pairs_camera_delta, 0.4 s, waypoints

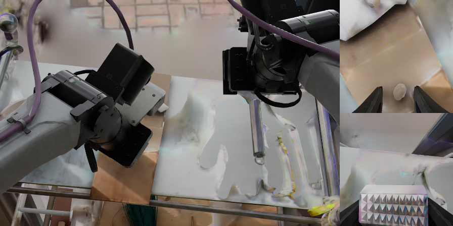R 133 -55 785, -6 11 99, 100 0 6, 60. L -72 49 792, 15 25 96, 83 50 -26, 31. Camera 714, 6 -56 -82

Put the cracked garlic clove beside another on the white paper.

R: position x=-1 y=+3 z=+4 rotation rx=-0.2 ry=+0.0 rz=-0.2 grip=-20 | L: position x=+1 y=+2 z=+1 rotation rx=-0.7 ry=+0.8 rz=+0.1 grip=+1
